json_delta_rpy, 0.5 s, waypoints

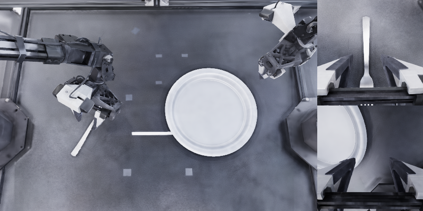R 146 -299 101, -13 22 -97, 48 -84 -25, 53. L 25 190 51, -56 32 -77, 48 88 1, 44. Camera -155 -3 790, 29 0 -96, -1 -100 0

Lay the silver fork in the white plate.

{"right": {"position": {"x": 0.0, "y": 0.1, "z": 0.3}, "rotation": {"roll": 0.1, "pitch": -0.1, "yaw": 0.0}, "grip": 0.85}, "left": {"position": {"x": 1.0, "y": 1.6, "z": -46.6}, "rotation": {"roll": -0.3, "pitch": -0.1, "yaw": -0.1}}}
